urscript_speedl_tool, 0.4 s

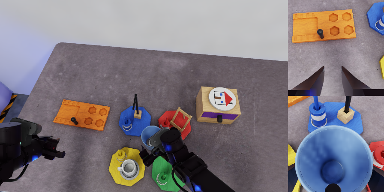R 29 710 219, -43 70 56, 79 -1 62, 90. L -299 584 182, 15 82 56, 97 0 -26, 25. Camera 782, -1 86 51, 100 1 0

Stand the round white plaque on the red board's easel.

speedl(in_tool([0.000, 0.013, -0.156, 0.01, -0.01, 0.01]), a=5) # right
rq_move(1) # right
speedl(in_tool([0.000, 0.000, 0.000, 0.00, 0.00, 0.00]), a=5) # left
rq_move(183) # left
